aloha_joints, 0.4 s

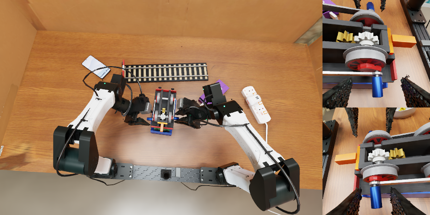R joints 20 80 52 -41 -50 -51, 227 -36 162, -4 79 -61, 98 -8 -18, 31. L joints -7 93 60 -66 52 88, 227 91 146, -19 -77 -61, -98 10 18, 55. Camera 28 31 901, 31 1 -95, 5 -100 1
[-0.114, 1.620, 1.047, -1.153, 0.911, 1.536, 0.59, 0.354, 1.394, 0.913, -0.716, -0.865, -0.894, 0.33]

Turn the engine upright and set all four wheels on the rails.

[0.002, 1.639, 1.166, -1.371, 0.886, 1.682, 0.60, 0.260, 1.378, 0.985, -0.909, -0.893, -1.030, 0.33]
